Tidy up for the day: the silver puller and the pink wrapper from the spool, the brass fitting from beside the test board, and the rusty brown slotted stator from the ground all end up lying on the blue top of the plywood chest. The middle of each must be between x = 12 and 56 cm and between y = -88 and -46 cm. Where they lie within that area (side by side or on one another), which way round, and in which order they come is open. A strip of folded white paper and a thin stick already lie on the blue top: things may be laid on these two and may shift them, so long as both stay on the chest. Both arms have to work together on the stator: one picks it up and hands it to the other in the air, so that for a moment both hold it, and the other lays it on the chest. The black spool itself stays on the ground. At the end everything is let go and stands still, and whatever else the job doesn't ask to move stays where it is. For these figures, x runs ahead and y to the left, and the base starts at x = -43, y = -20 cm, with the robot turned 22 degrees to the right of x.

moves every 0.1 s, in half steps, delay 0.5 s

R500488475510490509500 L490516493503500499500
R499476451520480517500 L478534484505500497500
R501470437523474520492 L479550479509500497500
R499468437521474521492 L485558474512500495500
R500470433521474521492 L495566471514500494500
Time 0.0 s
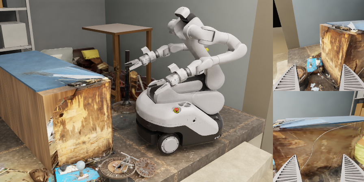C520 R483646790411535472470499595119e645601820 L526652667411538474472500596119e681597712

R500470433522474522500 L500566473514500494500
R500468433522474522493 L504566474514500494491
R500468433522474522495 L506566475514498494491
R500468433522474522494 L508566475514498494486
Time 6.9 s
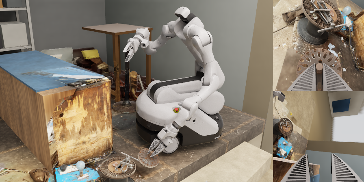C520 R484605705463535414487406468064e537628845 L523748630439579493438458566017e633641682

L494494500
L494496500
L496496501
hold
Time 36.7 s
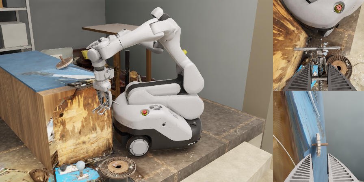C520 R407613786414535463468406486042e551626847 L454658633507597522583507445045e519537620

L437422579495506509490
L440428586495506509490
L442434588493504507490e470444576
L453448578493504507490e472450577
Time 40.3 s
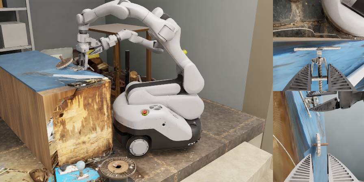C520 R407613786414535463468406486042e551626847 L406634733492600503565507425045e487523699

L498512500
L498508502
L498504502
L496502501
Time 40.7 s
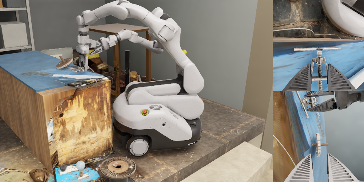C520 R407613786414535463468406486042e551626847 L406636733492600503565507425045e486524699

L496502501
L496502501
hold
hold
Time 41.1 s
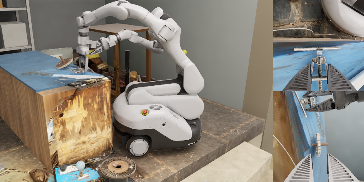C520 R407613786414535463468406486042e551626847 L407638733492600503565507425045e486525699

hold
L500502500500502500519
L500502500500502500519
L502480500500502500518
L504456499
L507424495
L507406493
L517410456506502501500
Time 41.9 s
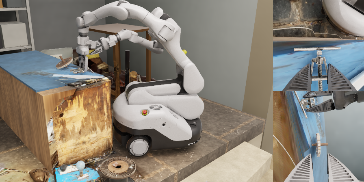C520 R407613786414535463468406486042e551626847 L406638733492600503565508425052e486524699

L528424421512504500500
L529446415512502500500
L523462427510502500500
L526476433509502497500
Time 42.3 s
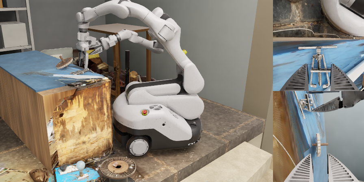C520 R407613786414535463468406486042e551626847 L407626732492600502565507424062e489519695

L526482433507500497500
L526488433507500497500
L528492434507500497500
L528498434505498497500
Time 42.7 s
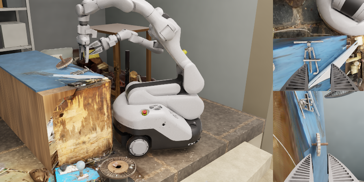C520 R407613787414535464468406487042e551626847 L412616719492599509564512424062e494511685

L528500436505498497500
L530506436505498495500
L530512436503498494500e513498470
L530514438501498494500e512498476
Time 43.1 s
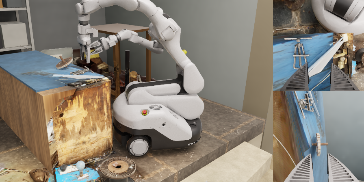C520 R407613787414535464468406487042e551626847 L417614705495599513564513424062e498508673

L529514446503498496496
L529520442501496496500
L529522442501494494500
L529526446501496494500
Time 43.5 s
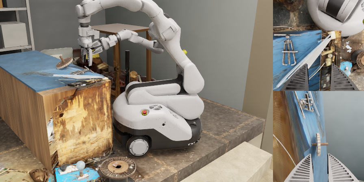C520 R407613787414535464468406487042e551626847 L423616689498599515567512426062e501508663

L531530442499496494500
L531532446499496494500
L528536448499496496500e511518457
L528540448499494496500e513520453
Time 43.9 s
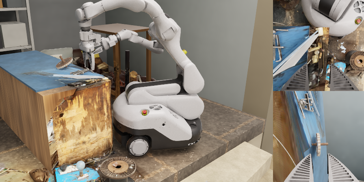C520 R407613787414535464468406487042e551626847 L428620678501599515569511428058e503508658

L530542448499492494500
L530544448499494494500
L530546452499496496500
L529546454499496496500e512526459
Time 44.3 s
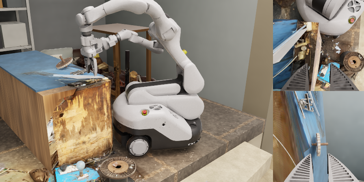C520 R407613787414535464468406487042e551626847 L434626665504599514572507431058e504511652

L529548456499496496500e513530455
L529552454499494496500
L529552456499494496500
L527552458496494497500
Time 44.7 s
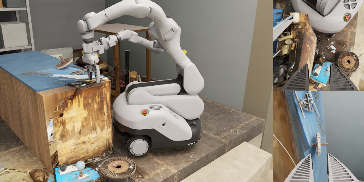C520 R407613787414535464468406487042e551626847 L438634655506599512575504434058e506514645

L527554458496494497500e516534460
L526554460e519540454
L530560460500494498500
L528560462498494498500
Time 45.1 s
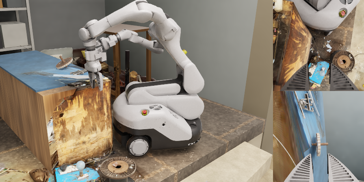C520 R407613787414535464468406487042e551626847 L443644645508599511577501436058e507519638

L524556461
L524558463498496500500e520544463
L526560464e525550457
L533564467498496498500
